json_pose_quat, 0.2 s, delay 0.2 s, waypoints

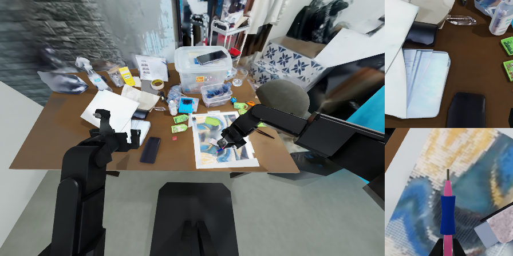R 423 -135 56, -20 29 -94, 83 55 -1, 7. L 420 281 202, 77 1 -64, 0 -100 -1, 99. Base. Camera 219 23 591, 50 0 -87, 2 -100 0
{"right": {"position": [0.423, -0.135, 0.056], "rotation": [0.160, -0.465, -0.867, -0.080], "gripper": 0.007}, "left": {"position": [0.420, 0.281, 0.202], "rotation": [0.003, -0.906, 0.000, -0.423], "gripper": 0.099}, "base": [0.000, 0.000, 0.000]}

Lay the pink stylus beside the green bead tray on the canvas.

{"right": {"position": [0.514, -0.160, 0.063], "rotation": [0.169, -0.416, -0.888, -0.096], "gripper": 0.000}, "left": {"position": [0.421, 0.280, 0.202], "rotation": [0.003, -0.907, -0.003, -0.420]}}
